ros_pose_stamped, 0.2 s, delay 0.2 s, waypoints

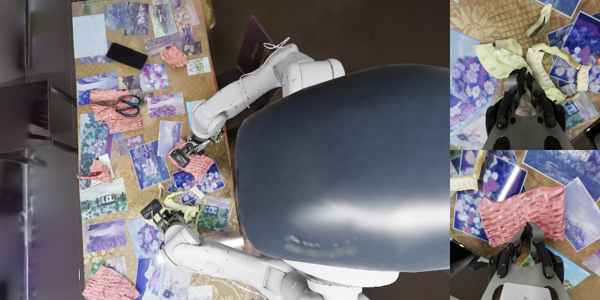R 338 -177 27, 35 35 -87, 70 -71 0, 0. L 413 58 23, 32 -34 -88, -73 -68 0, 0. Camera 204 12 1002, 0 -20 -98, -100 2 0
right_pose: {position: {x: 0.3379, y: -0.1768, z: 0.0274}, orientation: {x: -0.895, y: -0.367, z: -0.234, w: 0.097}}
right_gripper: {position: 0.0000}
left_pose: {position: {x: 0.4126, y: 0.0580, z: 0.0228}, orientation: {x: 0.890, y: -0.386, z: 0.221, w: 0.097}}
left_gripper: {position: 0.0000}

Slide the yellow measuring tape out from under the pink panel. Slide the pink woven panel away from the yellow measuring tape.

right_pose: {position: {x: 0.3267, y: -0.2174, z: 0.0252}, orientation: {x: -0.901, y: -0.357, z: -0.230, w: 0.090}}
left_pose: {position: {x: 0.3928, y: 0.0422, z: 0.0232}, orientation: {x: 0.873, y: -0.424, z: 0.218, w: 0.106}}
left_gripper: {position: 0.0008}
